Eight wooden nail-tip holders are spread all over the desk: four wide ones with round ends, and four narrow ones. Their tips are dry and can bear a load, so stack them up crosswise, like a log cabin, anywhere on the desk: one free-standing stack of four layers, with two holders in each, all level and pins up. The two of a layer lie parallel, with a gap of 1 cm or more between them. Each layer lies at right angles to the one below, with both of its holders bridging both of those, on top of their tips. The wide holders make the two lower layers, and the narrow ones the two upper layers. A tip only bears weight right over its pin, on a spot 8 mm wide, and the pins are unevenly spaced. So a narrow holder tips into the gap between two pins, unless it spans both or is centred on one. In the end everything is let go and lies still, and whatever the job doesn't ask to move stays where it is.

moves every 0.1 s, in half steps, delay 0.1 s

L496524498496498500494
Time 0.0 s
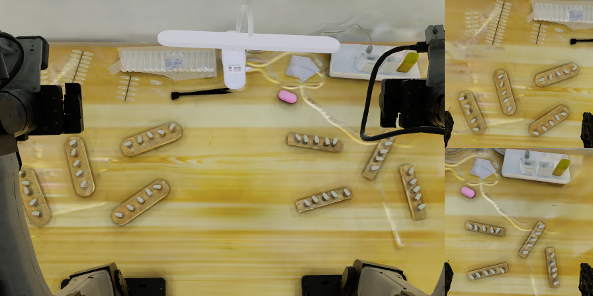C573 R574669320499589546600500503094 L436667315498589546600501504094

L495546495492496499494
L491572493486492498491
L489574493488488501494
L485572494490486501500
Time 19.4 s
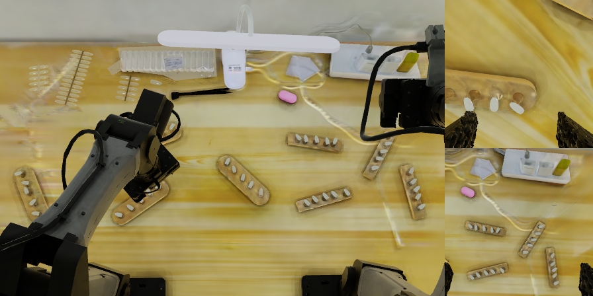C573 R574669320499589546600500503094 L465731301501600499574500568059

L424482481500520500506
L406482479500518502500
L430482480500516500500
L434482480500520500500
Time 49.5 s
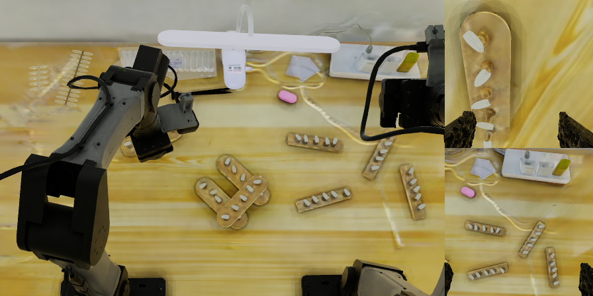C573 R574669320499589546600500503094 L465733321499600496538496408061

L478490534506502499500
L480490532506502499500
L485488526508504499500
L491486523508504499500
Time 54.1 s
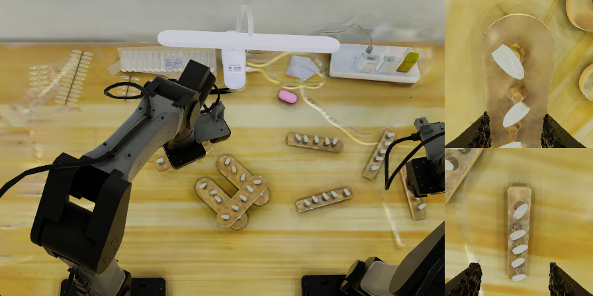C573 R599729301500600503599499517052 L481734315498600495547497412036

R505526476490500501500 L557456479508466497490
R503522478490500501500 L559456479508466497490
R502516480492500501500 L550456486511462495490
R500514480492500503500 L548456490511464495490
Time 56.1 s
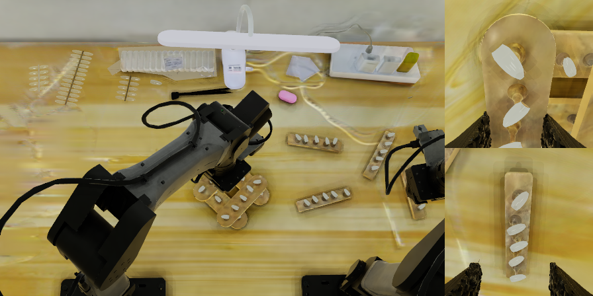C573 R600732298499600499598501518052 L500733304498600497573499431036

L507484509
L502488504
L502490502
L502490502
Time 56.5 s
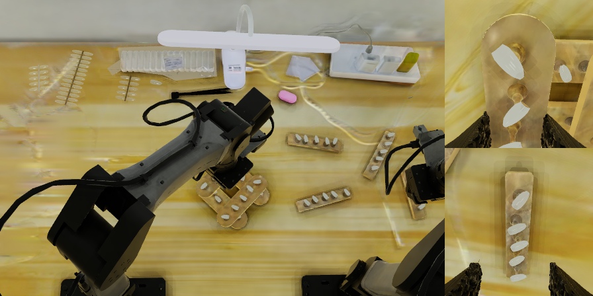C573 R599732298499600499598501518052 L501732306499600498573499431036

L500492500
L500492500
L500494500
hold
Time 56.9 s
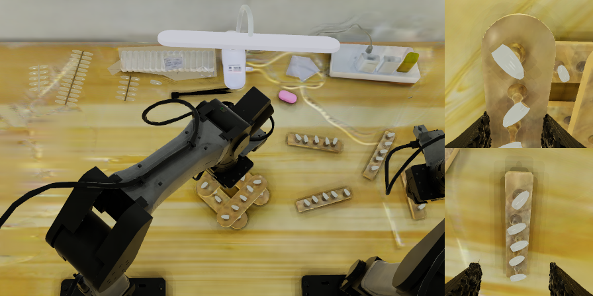C573 R599732298499600499598501518052 L501731306500600499573500431036

hold
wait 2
R502518504 L498508498
R503536510500502500500 L497516496
R503550512 L497524496
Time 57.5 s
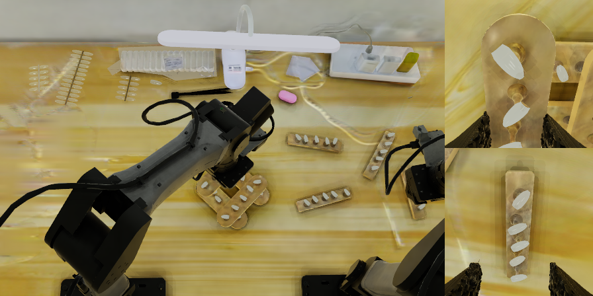C573 R599733297498600498598502518052 L501730306500600499573500431036

R508552521507504495500 L497532494
R511542525509502493500 L497536494
R513532528511502491500 L497536494
R515518528511502491500 L497530496
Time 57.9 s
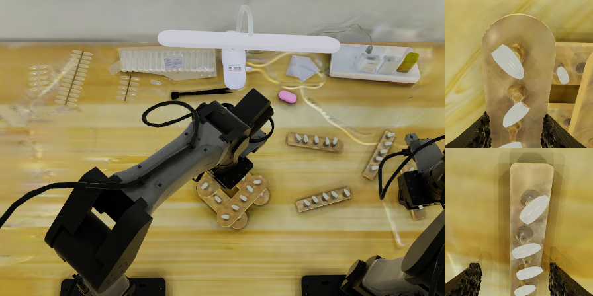C573 R598741295496600494598505517052 L501732306500600500573500431036

R511508525511502493500 L497528496
R511504524509502493500 L495528493
R508502521509502495500 L493528493
R506502519507502495500 L493526493
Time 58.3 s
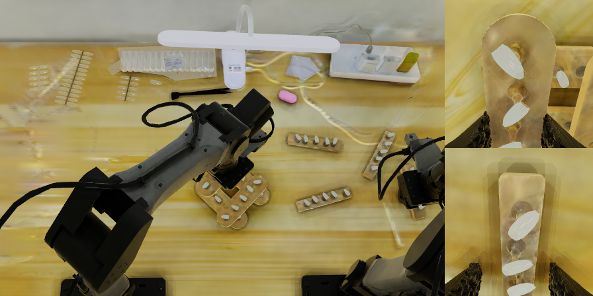C573 R599743297497600496598503518052 L501732306501600500573500431036

R506502517507502495500 L495522493
R505502513504502497500 L498516498
R503502508 L498512500
R499500506502502498462 L498510498498500502518
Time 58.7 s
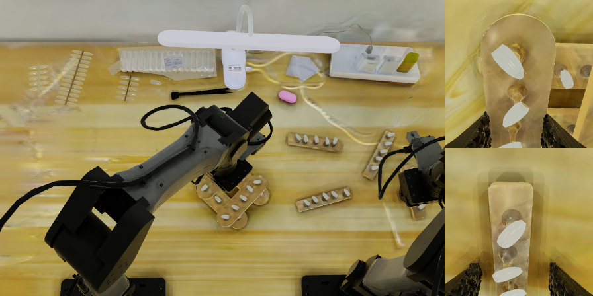C573 R600743298499600499599501517052 L501734305501600500573500431036

R500500504502500500462 L498508498498500502518
R498500502500500500480 L498506498498500502513
R498500500500500500492 L498504498
R498500500500500500492
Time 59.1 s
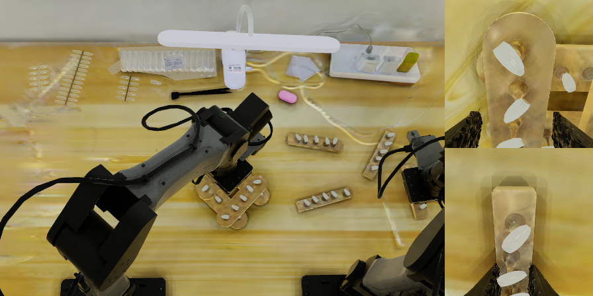C573 R600743299500600499599500516021 L501735305500600499573500431053

R498500500500500500492
R496478500 L498486500
R494456499 L498472500
R460432497500496500490 L498444500
R430410498502492500490 L496416500
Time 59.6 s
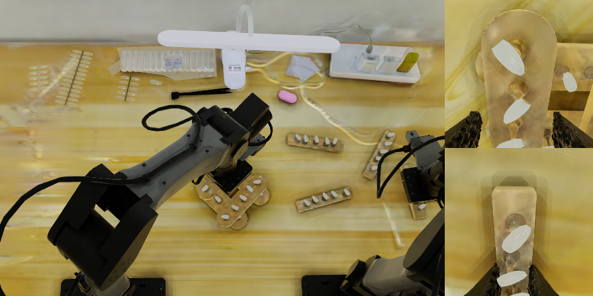C573 R599742298499600498599501516021 L501735305499600499573499431053

R413414500502488500490 L492400501
R410434491500490500490 L480398496
R413452486496492502490 L469400490
R440466483 L473420491
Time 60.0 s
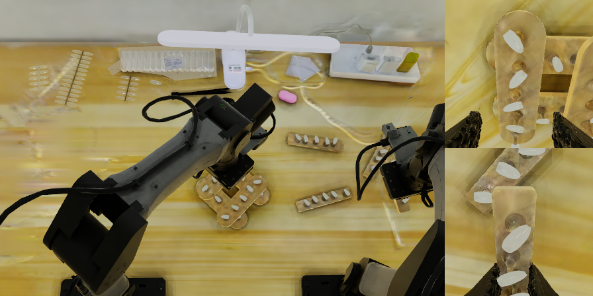C573 R586733300500600501597499526021 L500726305499600498573500431053

R440474479496496502490 L461432491
R432478478496494502490 L447438492
R416478478496490502490 L437436490
R438482477496494502490 L451444490
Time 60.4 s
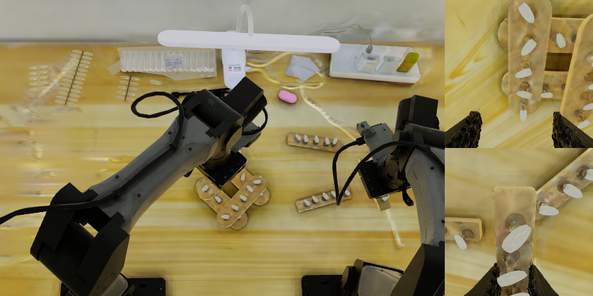C573 R574730300500600501594500533021 L496719305499600498573500432053

R442482477496498502490 L446460483
R436482476496498500490 L436474478
R418480478498492500490 L422478477
R442482481 L440476479
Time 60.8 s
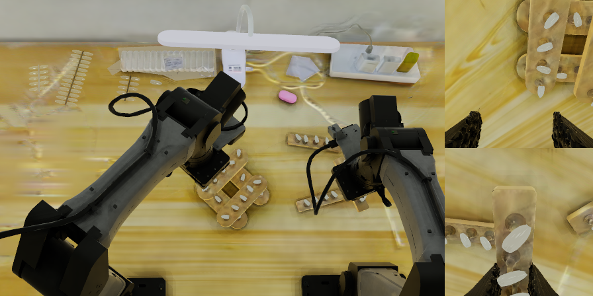C573 R565729299500600500592500538021 L490716304499600499573500432053

R448480482498498500490 L444480481
R441478485498498500490 L440488479500506500500
R421476487500490500490 L426494477
R442474493 L444488483
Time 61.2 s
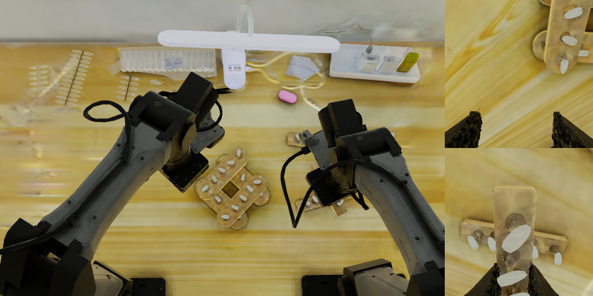C573 R551728296500600499588500547021 L479716302499600498574499433053

R443474501500498500490 L450488484502506498500
R437474503500498500490 L448490484502508498500
R417474500500492500490 L436494480502506498500
R439474501 L451490486504506498500
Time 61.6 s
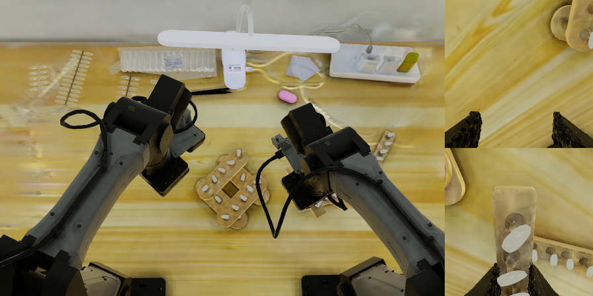C573 R540727295500600499585500553021 L471717300499600497574499433053

R441474501500496500490 L457490487504508498500
R436474500500494500490 L457492489504508498500
R420474498500490500490 L445494485504506498500
R414474498500486500490 L443492487506506499500
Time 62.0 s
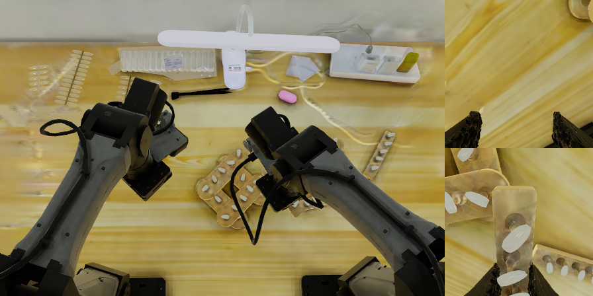C573 R529726295500600499581500559021 L464717298499600496574498433053

R415474500500486500490 L445492489506508499500
R434476500500490500490 L457492493506508499500
R442480499500490500490 L461494493506508499500
R450482498498488498490 L466492494506508499500
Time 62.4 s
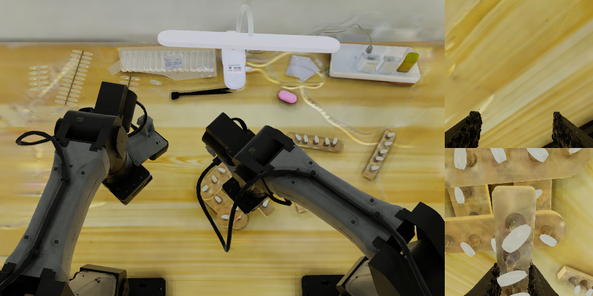C573 R515725294500600500575500566021 L456718296499600496575498433053

R452482500498488498490 L468492494508506499500
R468482500498490498490 L478490497508506499500
R476482501498494498490 L480490498508506499500
R480484500498496498490 L482490498508506499500
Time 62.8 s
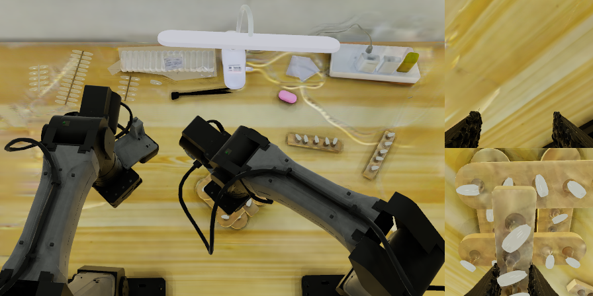C573 R508725294500600500571500571021 L452719296500600496574497433053

R478486499498494498490 L480490498508504499500
R478486499 L482490498506504499500
R484486500 L486488498506504499500
R486488502 L488490499506504499500
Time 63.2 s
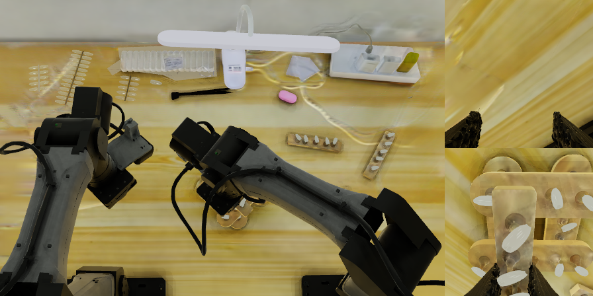C573 R505725294501600499569500573021 L450719295500600496573497432053

R486490500 L486490498506504499500
R484492502 L484492496506502501500
R486490502 L486490496506502501500
R489488505 L490490499508502501500
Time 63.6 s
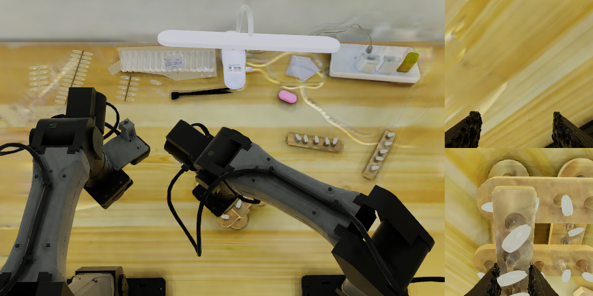C573 R503726293502600499569500573021 L448719295500600496573497432053

R491486505 L492488499508502501500
R491484507 L494488499508502501500
R491484507 L494488499506502501500
R491484507 L494488499506502501500
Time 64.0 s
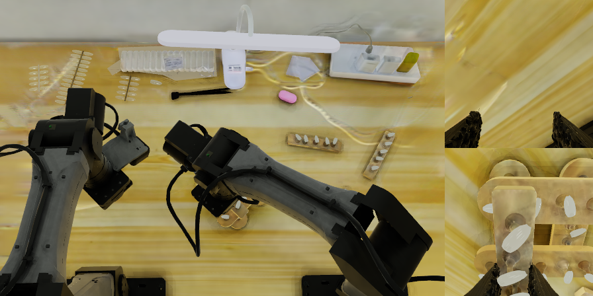C573 R503726293502600499569500573021 L448719295500600496573497432053

R496488503 L494490499
R502494498 L496494500
R504498497 L498498498
R504498497
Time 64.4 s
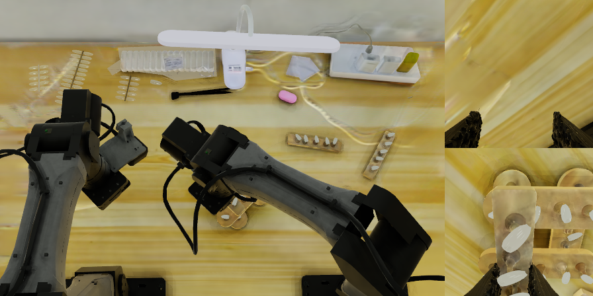C573 R502724294501600499569500573021 L448718295500600499572499431053

hold
hold
hold
hold
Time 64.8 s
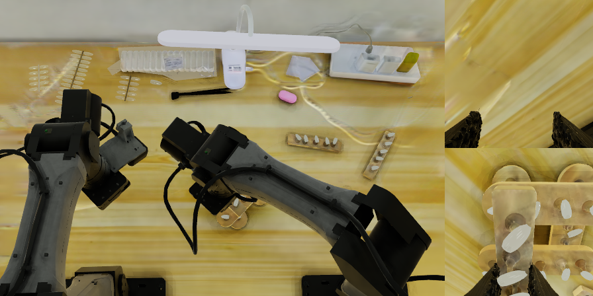C573 R502724293502600499569500573021 L448718295500600499572499431053

hold
R500508500
R500516500
R500522498
R502528498
R502532498
R502532498
R500526500
R498522502
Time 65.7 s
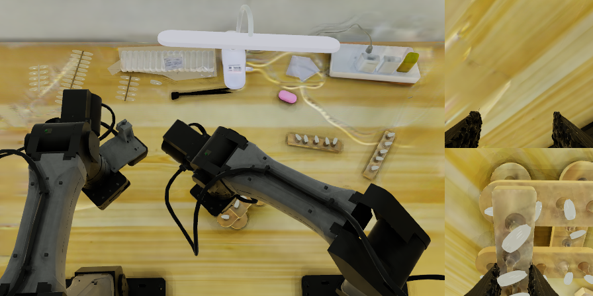C573 R503726293502600498569500573021 L448718295500600499572499431053

R500520500
R500520500
R500518498
R500518498
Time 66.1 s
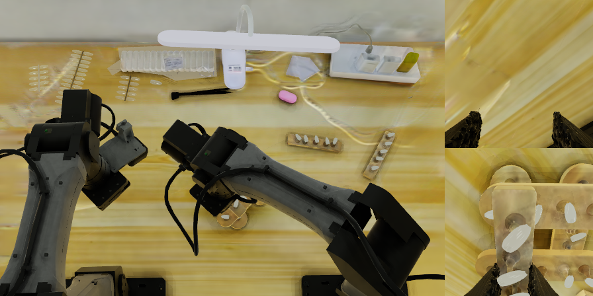C573 R502727293502600499569500573021 L448718295500600499572499431053

R500514498
R500510500
R498504502502500502523
R498500502502500502523
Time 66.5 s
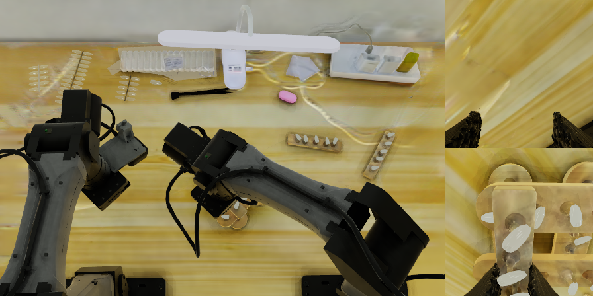C573 R502729293502600499569500573024 L448718295500600499572499431053

R500500500500500500515
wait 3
R502474500
R502450500
R524434505
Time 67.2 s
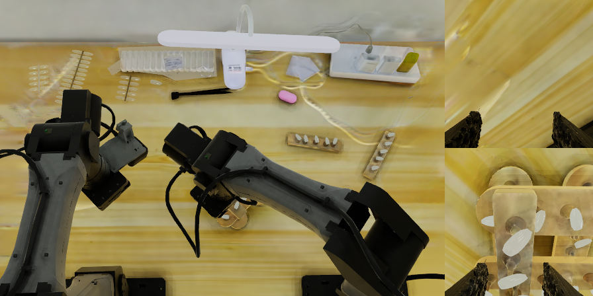C573 R502729293501600499569500573043 L448718295500600499572499431053

R543422511
R573440515502496502500
R590454525504492502500
R600476524502486502500
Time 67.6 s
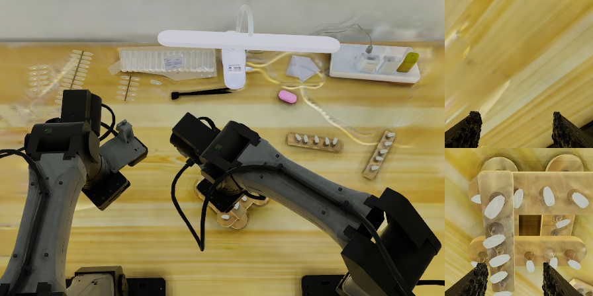C573 R507722295500600500570500571043 L448718295500600499572499431053

R581490510500482498500
R579498509500474500500
R579500513503468504500
R588504523505464507500
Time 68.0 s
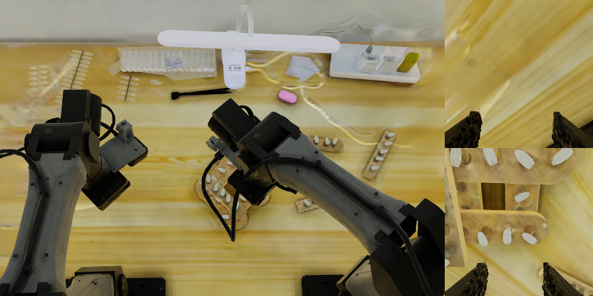C573 R520722298501600498567500574043 L448718295500600499572499431053

R564498524507468509500
R555500529509462511500
R558504533511460511500
R572508537511458511500
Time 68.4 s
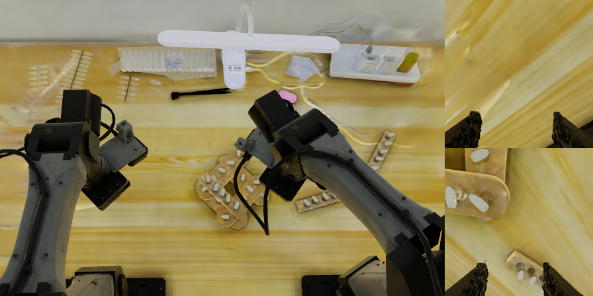C573 R533725300501600498558501581043 L448718295500600499572499431053

R553502530509464511500
R544502539509460513505
R542506549510456515505
R546510552508456515500
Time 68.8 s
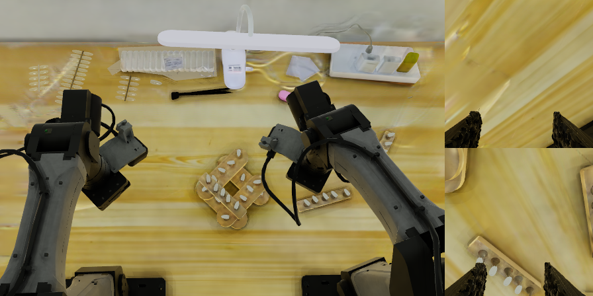C573 R544727305499600500547501588046 L448718295500600499572499431053

R538516557507452513500
R521516557505452513500
R513508560507454513500
R503494557510466513500
